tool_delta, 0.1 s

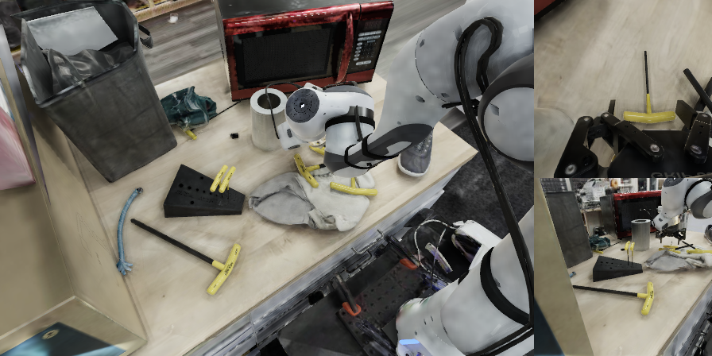R 163 736 616, 28 85 45, 84 1 -55, 88. Camera 760, 0 83 56, 100 0 0

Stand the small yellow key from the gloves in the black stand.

R495507497499497498500
